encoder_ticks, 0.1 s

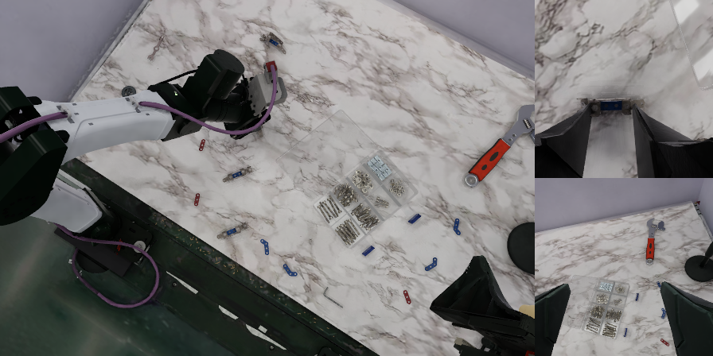R joints 34 45 72 -40 36 17, 238 -249 402, 98 -4 -17, -6 -98 -17, 87. L joints -17 98 48 2 17 18, 365 155 34, 52 -46 -72, -66 -75 0, 38. Camera 149 -12 770, 15 10 -98, 52 -85 -1
2437,2562,2873,1593,2452,2246,87,1850,3168,2593,2065,2243,2251,38

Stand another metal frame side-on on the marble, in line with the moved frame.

2437,2562,2873,1593,2452,2246,87,1850,3136,2618,2008,2243,2252,0
